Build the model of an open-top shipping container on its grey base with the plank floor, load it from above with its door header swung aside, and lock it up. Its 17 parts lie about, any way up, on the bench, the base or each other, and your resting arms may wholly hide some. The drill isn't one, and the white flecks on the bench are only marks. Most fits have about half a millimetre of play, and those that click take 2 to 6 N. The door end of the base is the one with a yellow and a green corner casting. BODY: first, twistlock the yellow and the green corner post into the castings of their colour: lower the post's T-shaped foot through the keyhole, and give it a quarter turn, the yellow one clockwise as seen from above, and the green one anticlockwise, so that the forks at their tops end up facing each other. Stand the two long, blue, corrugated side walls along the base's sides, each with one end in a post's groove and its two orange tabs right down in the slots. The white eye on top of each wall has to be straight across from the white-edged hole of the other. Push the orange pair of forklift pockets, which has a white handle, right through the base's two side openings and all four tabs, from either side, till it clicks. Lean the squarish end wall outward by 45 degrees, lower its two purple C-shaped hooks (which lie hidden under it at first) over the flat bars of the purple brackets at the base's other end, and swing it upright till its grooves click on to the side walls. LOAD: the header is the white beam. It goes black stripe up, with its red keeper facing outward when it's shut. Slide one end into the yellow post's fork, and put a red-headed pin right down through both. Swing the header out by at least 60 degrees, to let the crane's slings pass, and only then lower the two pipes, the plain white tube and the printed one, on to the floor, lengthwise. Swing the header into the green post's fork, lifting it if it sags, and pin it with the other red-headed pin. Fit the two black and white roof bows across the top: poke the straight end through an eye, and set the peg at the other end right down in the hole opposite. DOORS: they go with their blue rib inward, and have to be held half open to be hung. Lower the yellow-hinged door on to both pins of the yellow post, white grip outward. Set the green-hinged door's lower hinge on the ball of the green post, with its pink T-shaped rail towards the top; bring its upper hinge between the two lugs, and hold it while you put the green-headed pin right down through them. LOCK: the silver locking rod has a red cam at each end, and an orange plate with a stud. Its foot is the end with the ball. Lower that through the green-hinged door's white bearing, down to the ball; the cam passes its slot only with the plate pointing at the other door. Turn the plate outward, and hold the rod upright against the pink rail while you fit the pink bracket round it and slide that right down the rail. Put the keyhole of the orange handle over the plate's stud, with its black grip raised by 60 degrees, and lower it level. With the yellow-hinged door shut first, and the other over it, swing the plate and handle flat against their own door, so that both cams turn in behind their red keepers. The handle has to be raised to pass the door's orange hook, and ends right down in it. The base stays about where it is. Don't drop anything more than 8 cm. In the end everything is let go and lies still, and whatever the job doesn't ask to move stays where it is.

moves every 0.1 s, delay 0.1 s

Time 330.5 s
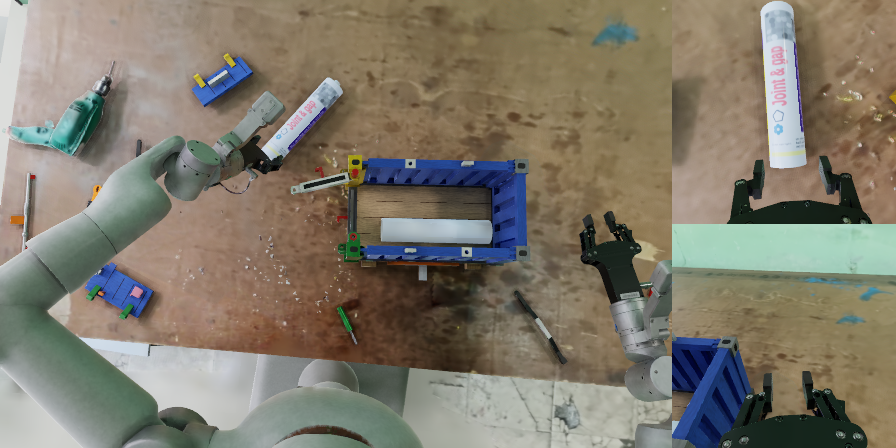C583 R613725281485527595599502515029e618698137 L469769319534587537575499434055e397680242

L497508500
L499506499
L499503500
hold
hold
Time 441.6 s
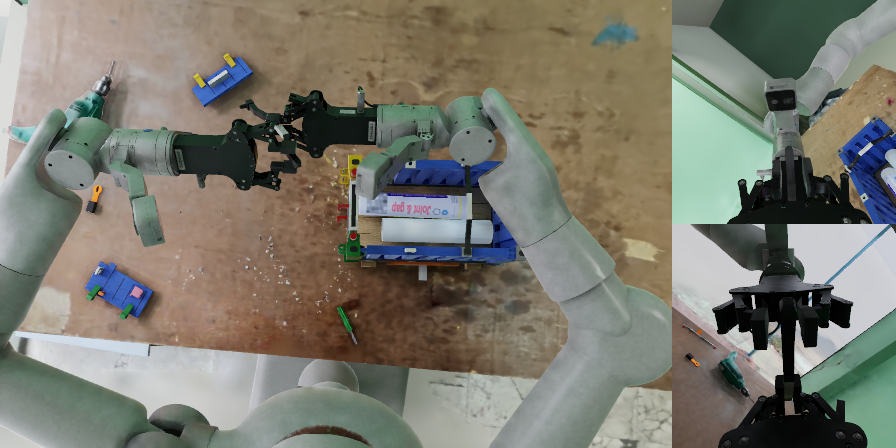C583 R479676304400504502499426567008e591679237 L490664290600496497501574433021e384680226

L485500502
L488500501
L489500500
L489500501
L491500501
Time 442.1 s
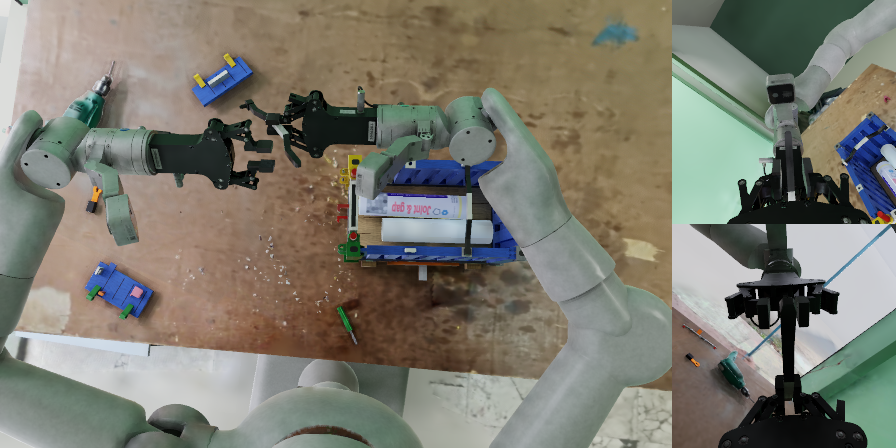C583 R479676304400504502499426567008e591679237 L483664290600496497501574433021e383681223

L493500501
L493500501
L493500500
L493499501
L495499500
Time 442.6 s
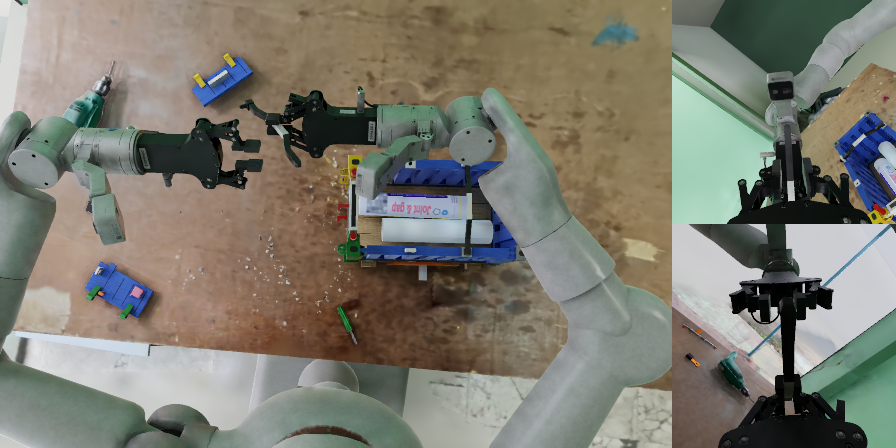C583 R479676304400504502499426567008e591679237 L480665290600496497501574433021e382682222

L498499500
hold
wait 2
R505513497504500493493
R509525493508500486493
R513526491510500484493
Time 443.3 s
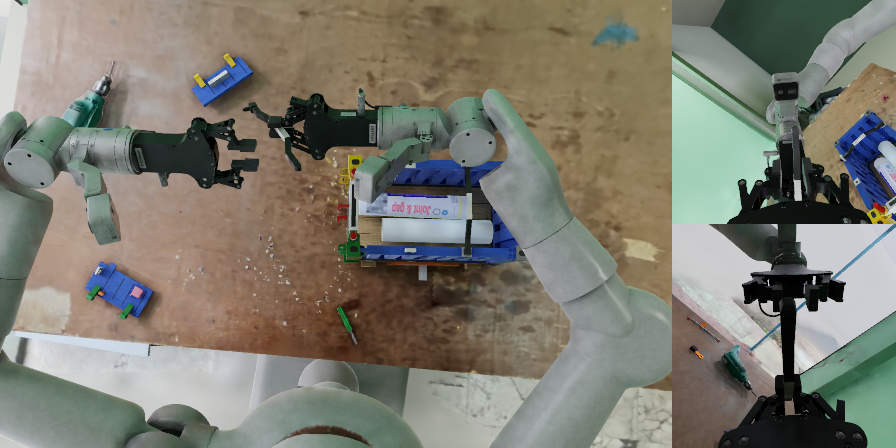C583 R481682303401514503491423563008e593677236 L479664290600496498502574433021e382682222

R514523492511500484493
R515520493511500484493
R516517493511500484493
R516513493511500484493e510491490
R516511493511500484493e509492490
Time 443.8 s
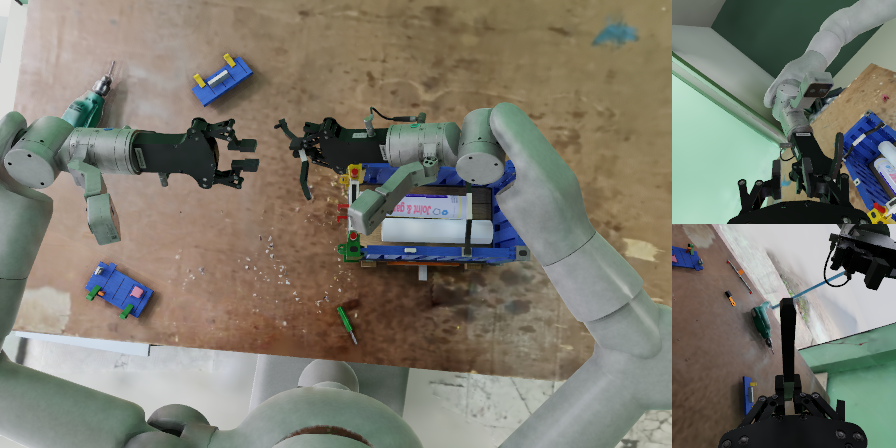C583 R489694299409541508467418547008e597671231 L479664290600496498502574433021e382682222

R514506493511499486493
R514505494511499485493
R514505495511500484493
R513504495511500484493
R513505496511500484493
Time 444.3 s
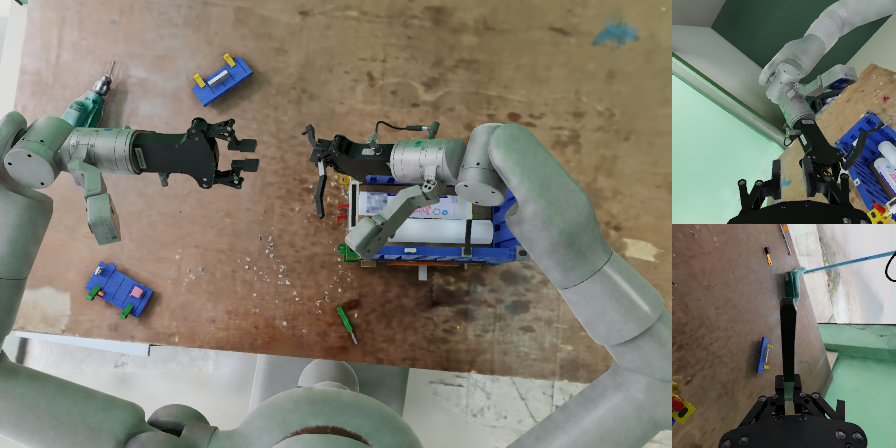C583 R496698297424562518444423531008e600665226 L479664290600496498502574433021e382682222

R514506497510500484493
R515508497510500484493
R516510498510500483493e501493494
R517513498509501483493e501495495
R516513498509501484493
